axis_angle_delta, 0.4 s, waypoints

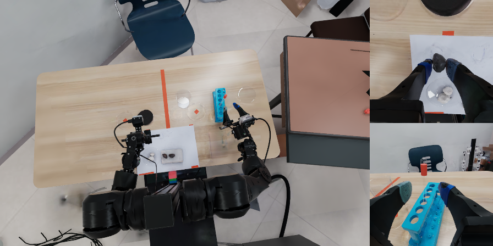R 330 -295 137, 97 21 6, 22 -97 -14, 41. L 261 114 43, 25 0 -97, 1 -100 0, 20. Camera 68 -54 1015, 23 -4 -97, -14 -99 0

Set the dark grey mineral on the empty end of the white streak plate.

right position: 0.0 0.0 0.0; rotation: 0.44 -0.78 0.45 0.1; gripper: 4.2
left position: -3.0 -5.2 0.2; rotation: 0.02 0.01 -1.00 27.1; gripper: 0.0
